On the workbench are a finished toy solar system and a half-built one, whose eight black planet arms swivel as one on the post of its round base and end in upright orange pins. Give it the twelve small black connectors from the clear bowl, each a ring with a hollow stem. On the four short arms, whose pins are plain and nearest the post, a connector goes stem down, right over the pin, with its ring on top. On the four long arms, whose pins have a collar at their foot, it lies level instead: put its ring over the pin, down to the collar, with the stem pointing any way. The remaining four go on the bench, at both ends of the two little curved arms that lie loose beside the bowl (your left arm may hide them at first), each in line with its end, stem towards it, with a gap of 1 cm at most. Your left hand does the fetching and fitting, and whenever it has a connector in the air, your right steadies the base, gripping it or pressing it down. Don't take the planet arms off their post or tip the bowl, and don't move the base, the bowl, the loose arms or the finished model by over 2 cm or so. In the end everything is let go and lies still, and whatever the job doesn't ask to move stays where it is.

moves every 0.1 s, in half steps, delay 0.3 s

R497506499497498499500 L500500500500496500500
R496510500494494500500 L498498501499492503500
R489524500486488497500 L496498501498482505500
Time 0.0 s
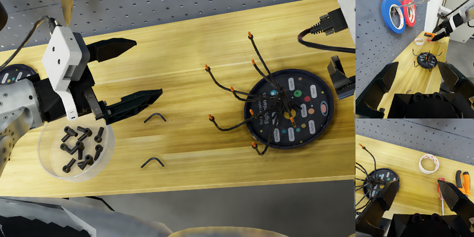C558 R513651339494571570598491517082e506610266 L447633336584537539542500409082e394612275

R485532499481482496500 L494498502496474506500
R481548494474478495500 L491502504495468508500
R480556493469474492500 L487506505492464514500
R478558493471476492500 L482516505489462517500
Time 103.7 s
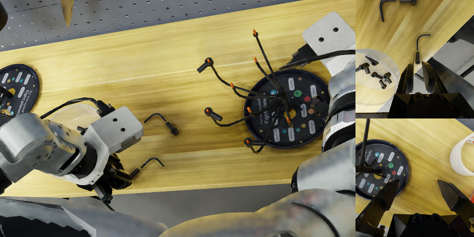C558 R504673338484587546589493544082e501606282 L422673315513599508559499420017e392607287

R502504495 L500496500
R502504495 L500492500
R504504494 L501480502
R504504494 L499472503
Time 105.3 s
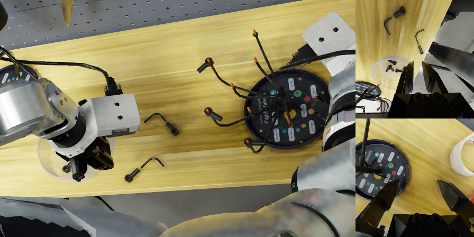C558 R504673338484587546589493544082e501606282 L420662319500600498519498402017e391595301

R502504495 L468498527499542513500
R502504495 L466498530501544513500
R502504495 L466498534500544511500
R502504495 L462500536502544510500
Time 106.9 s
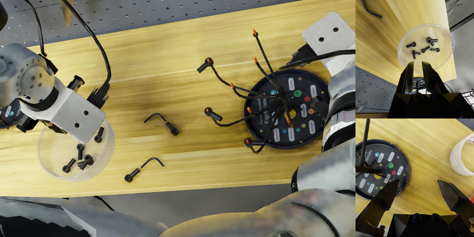C558 R504673338484587546590493544082e501606282 L403662337485599506440496420017e392585307

R504504494 L490504514506504500500
R502504495 L492504514506502500500
R502504495 L493504509
R504504494 L493500509
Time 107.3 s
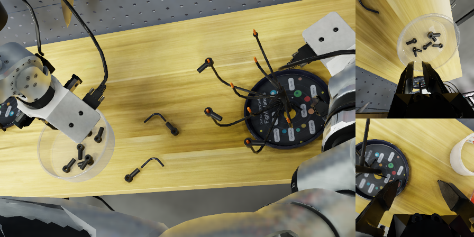C558 R504673338484587546590493544082e501606282 L402663338487599508436498423017e392586307

R504504494 L492498507
R502506495 L492498507
R502504495 L494498507
R504504494 L494498507
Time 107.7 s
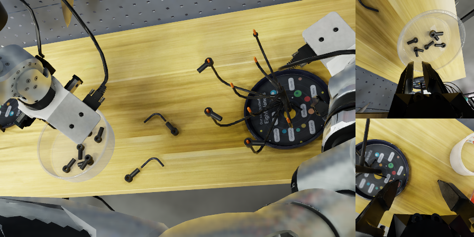C558 R504673338484587546590493544082e501606282 L402664339487599509436499424017e392586307

R502504495 L496498506
R502504493 L497498503
R504504494
R502504495
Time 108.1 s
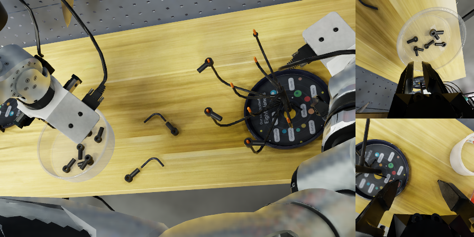C558 R504673338484587546590493544082e501606282 L401664339487599509436499423017e392586307

R502506493
R502506495
R502504495 L499504503
R502504495 L498510501502502499500
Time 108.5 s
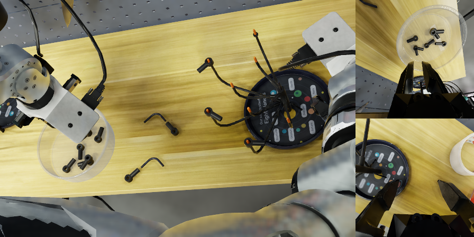C558 R504673338484587546590493544082e501606282 L401664339487599510436499423017e392586307

R502504495 L498524501502504499500
R502504495 L499536496500506500500
R504504494 L497534497
R502504493 L493528498500504500500
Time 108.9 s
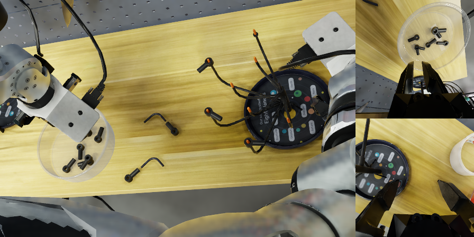C558 R504673338484587546590493544082e501606282 L401665340487599511435500424017e393588307

R502504493 L493516498
R502504495 L495508498
R502506495 L497504497
R502506495 L497504497
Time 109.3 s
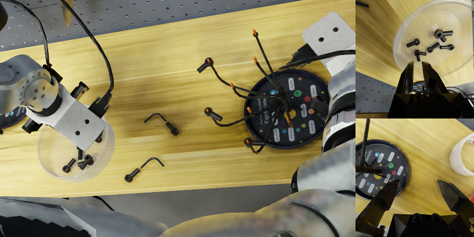C558 R504673338484587546590493544082e501606282 L401670340488599512433501426017e395591307

R504504494 L497506497
R502504495 L498510494
R502504495 L499512496
R504504494 L497514499
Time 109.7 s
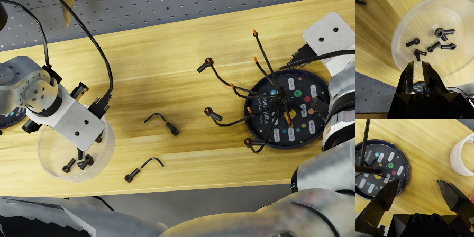C558 R504673338484587546589493544082e501606282 L401671340488599512433501426017e396591307

R504504494 L497512499
R504504494 L497508497
R502504495 L497504497
R502504495 L497504497
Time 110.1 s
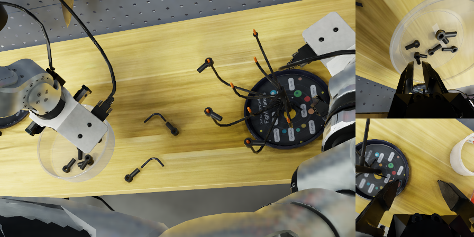C558 R504673338484587546589493544082e501606282 L401673340488599512433501426017e397593307

R504504494 L497502497
R504504494
R502504495 L499502496498500501488
R504504494 L497502499498500501488
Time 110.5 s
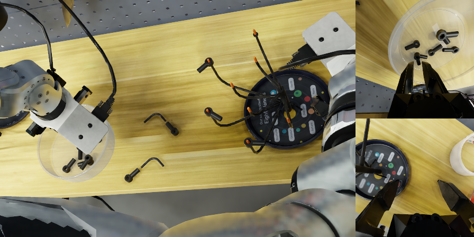C558 R504673338484587546589493544082e501606282 L401673340488599512433501426017e397593307

R504504494
R502504495
R502504495
R504504494
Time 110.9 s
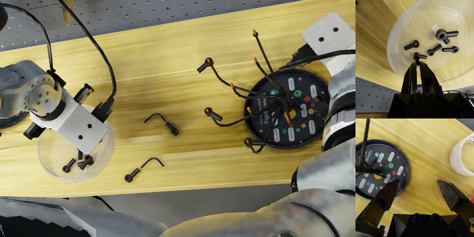C558 R504673338484587546589493544082e501606282 L401673340488599511433500426007e398593307

R502504495 L501496497
R502504495 L501494497
R504504494 L502480499
R502504495 L500466504
R502506495 L502454506
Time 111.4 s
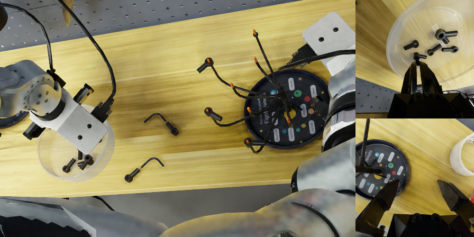C558 R504673338484587546590493544082e501606282 L401673339488599511433500426007e397592307

R504504494 L509452501
R502504495 L507460502
R502504495 L511470502
R504504494 L510484505
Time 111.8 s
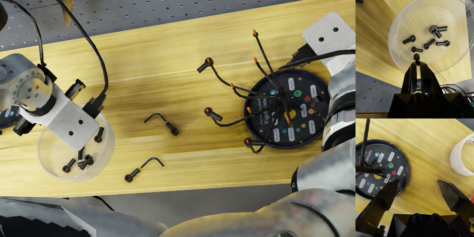C558 R504673338484587546589493544082e501606282 L399666339487599511433499426007e393588307

R502504495 L507490506
R503504492 L505494507
R502504495 L505494507
R502504495 L505494507
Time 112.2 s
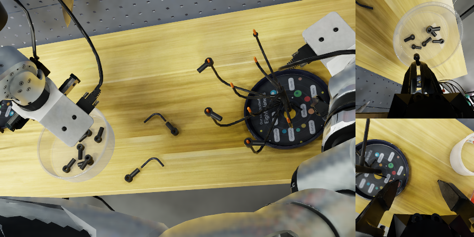C558 R504673338484587546590493544082e501606282 L400663339487599510432498426007e391585307

R504506494 L505494507
R502506495 L505494507
R504504494 L502496506
R504504494
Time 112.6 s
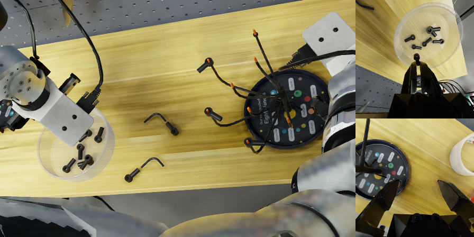C558 R504673338484587546589493544082e501606282 L400663339487599510433499426007e391585307

R502504495
R502504495
R504504494 L511498494500504500500
R504504494 L522496490500506500500
